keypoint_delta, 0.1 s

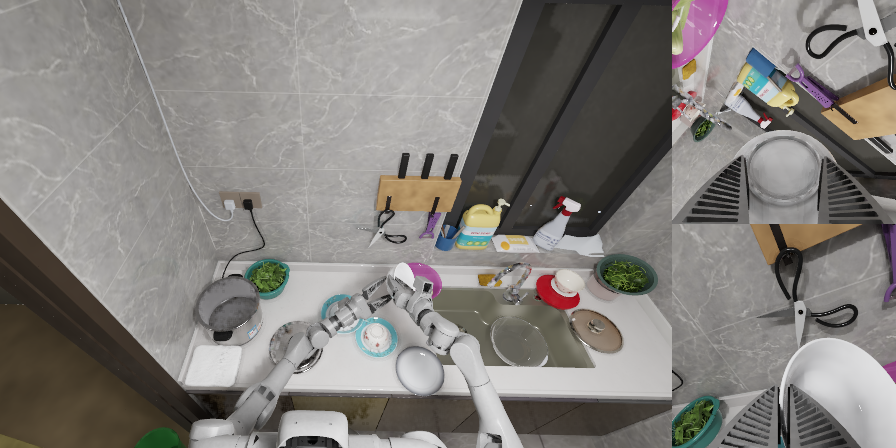R 228 1022 714, -28 41 87, 91 39 12, 8. L 226 1101 727, 83 -18 52, -44 -78 43, 72. Camera 1420, 1 71 70, 100 -2 0

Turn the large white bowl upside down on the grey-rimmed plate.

R512520485514472515497472511 L500488513544549454489496495
